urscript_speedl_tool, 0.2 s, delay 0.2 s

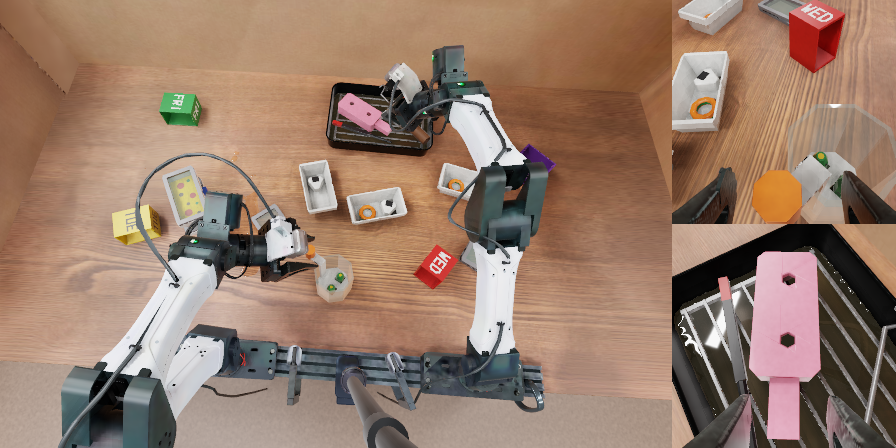R 143 749 585, -55 72 43, 61 -1 80, 37. L -42 710 218, 87 48 13, 14 1 -99, 53. Camera 858, 1 93 37, 100 -1 0

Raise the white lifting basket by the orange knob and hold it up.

speedl(in_tool([0.000, 0.000, 0.000, 0.00, 0.00, 0.00]), a=5) # right
rq_move(154) # right
speedl(in_tool([0.000, 0.000, 0.000, -0.01, 0.01, 0.00]), a=5) # left
rq_move(109) # left
